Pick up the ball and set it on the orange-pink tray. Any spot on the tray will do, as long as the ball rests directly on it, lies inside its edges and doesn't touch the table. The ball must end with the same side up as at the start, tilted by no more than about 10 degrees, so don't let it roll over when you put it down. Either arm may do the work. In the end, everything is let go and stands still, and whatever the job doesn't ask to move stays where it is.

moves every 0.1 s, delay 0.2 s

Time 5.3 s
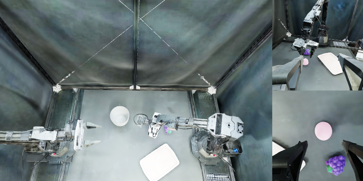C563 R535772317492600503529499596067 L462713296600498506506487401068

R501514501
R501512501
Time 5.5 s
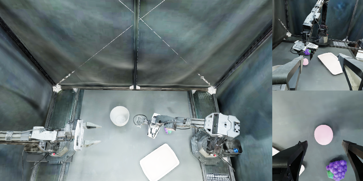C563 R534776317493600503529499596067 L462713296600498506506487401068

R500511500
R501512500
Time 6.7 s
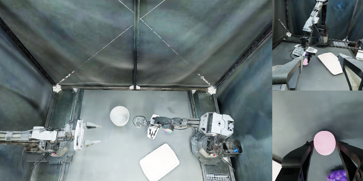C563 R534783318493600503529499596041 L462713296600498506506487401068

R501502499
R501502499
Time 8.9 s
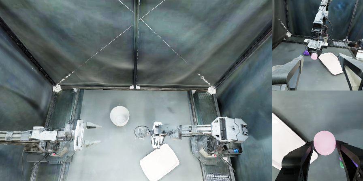C563 R537771301494600501512500599041 L462713296600498506506487401068

R508498458500485501490
R506498468500489501490
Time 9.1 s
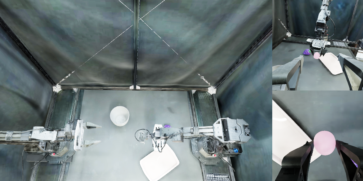C563 R539770296494600501507500600041 L462713296600498506506487401068

R506503471500490501490
R507507469500489501490
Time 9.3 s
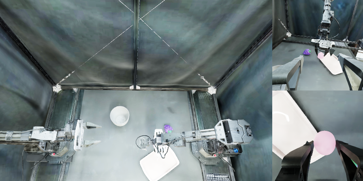C563 R540770289494600500498500600041 L462713296600498506506487401068

R507510461499486501490
R506508470499490500490
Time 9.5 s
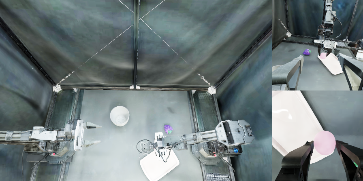C563 R541771285494600500493499600041 L462713296600498506506487401068

R505512477500492500490
R506515480500493499490
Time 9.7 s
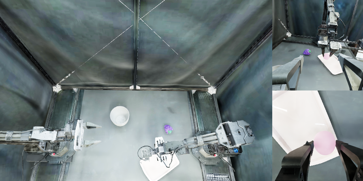C563 R542772278493600499485500599041 L462713296600498506506487401068

R506516479500492500490
R506514481500493499490
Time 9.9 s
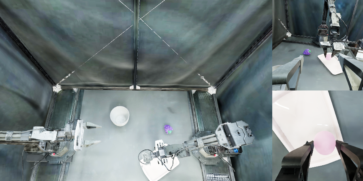C563 R542774275493600499481500598041 L462713296600498506506487401068

R504511487500495499490
R504511491500497499490
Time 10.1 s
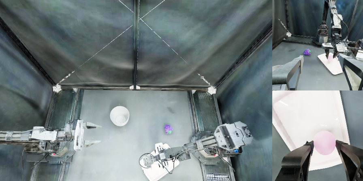C563 R543776272493600498476500597041 L462713296600498506506487401068

R503511495
R502511496
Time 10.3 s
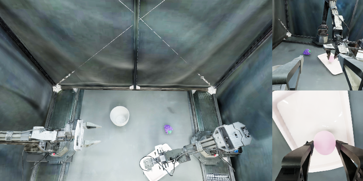C563 R543778270493600498474500597041 L462713296600498506506487401068

R502510496
R503511495500499499490
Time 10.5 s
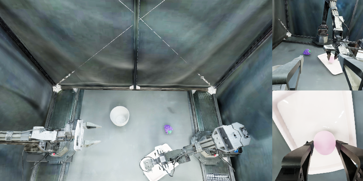C563 R543779269493600498473500596041 L462713296600498506506487401068

R503510495
R503508496
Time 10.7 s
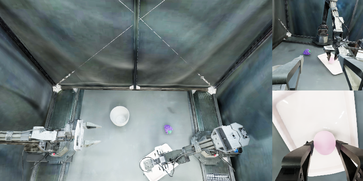C563 R543781269493600498473500596041 L462713296600498506506487401068

R503506497
R503505498
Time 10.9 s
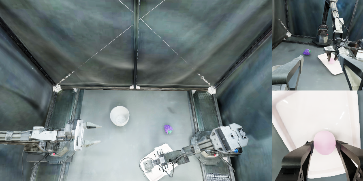C563 R543782268493600498473500596041 L462713296600498506506487401068

R503505498
R502504497
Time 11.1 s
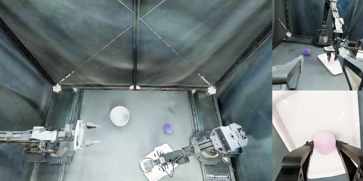C563 R543782268493600498473500596041 L462713296600498506506487401068

R504505498
R503505497
R503505498
R503505498
R503504498
R503505498
R504505498
R503505497
R503505498
R503505498500499499527
R503504498500499500527
R503504498500499499523
R502502498500499499505
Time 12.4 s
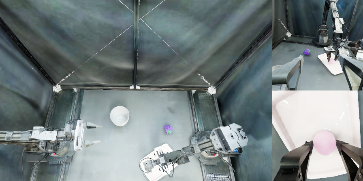C563 R543782268493600498473500596053 L462713296600498506506487401068

R503502498
R502502498
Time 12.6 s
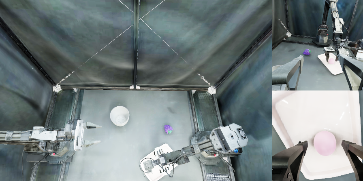C563 R544783268493600498473500596066 L462713296600498506506487401068

R501501498
R502490498
R502479498
R501462498
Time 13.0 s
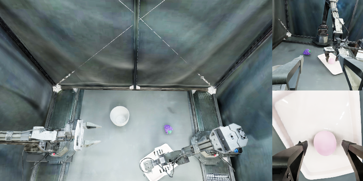C563 R544783268494600498473500596067 L462713296600498506506487401068

R499451497
R500450497499499503500
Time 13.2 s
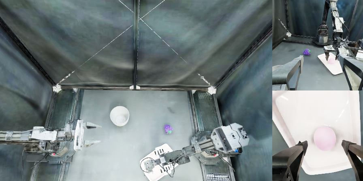C563 R545779269496600499473500596067 L462713296600498506506487401068

R502454498
R500470497
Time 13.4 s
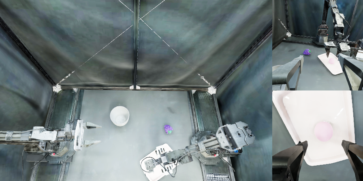C563 R546772269495600499473500596067 L462713296600498506506487401068

R499484497
R497492496
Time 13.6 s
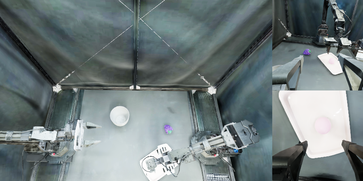C563 R546765269495600499473500596067 L462713296600498506506487401068

R496494496
R496494496
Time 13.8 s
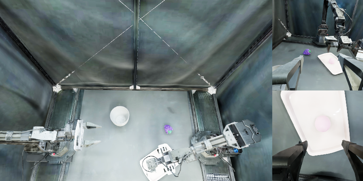C563 R547763269495600499473500596067 L462713296600498506506487401068

R497495497
R497495497
R497495497
R497495497
R497495497
R497496497
R497495497
R498496497
R497495496
R497495497
R497496497
R497495497
R497496497
R497495497
R497495497
R497495497
R497495497
R497495497
R497497497
R497497497
